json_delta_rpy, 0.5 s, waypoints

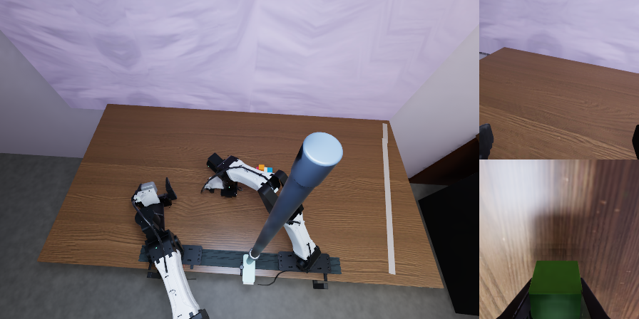R 273 61 38, 1 1 -100, 100 2 1, 25. L 223 336 206, 95 29 -11, 29 -95 7, 96. Camera -100 18 1009, 49 1 -87, 5 -100 2

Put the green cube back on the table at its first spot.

{"right": {"position": {"x": -2.6, "y": -4.2, "z": -18.6}, "rotation": {"roll": -0.8, "pitch": 0.8, "yaw": 0.0}, "grip": 0.00}, "left": {"position": {"x": 0.0, "y": 0.0, "z": -0.2}}}
